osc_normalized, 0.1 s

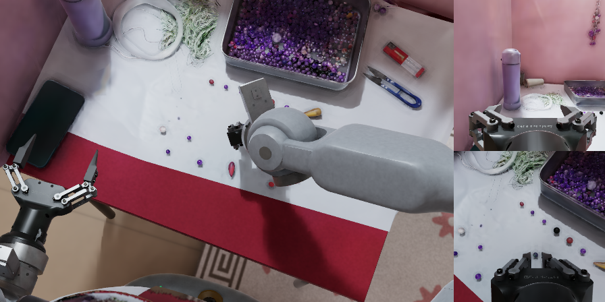R 430 13 12, 31 24 -92, 60 -80 0, 19. L 276 267 156, 97 5 -22, 5 -100 0, 102. Camera 86 -59 1147, 24 8 -97, 30 -95 0

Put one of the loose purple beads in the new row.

[-0.016, -0.017, 0.042, -0.005, 0.002, 0.000, 0.62, 0.000, 0.000, 0.000, 0.000, 0.000, 0.000, -1.00]
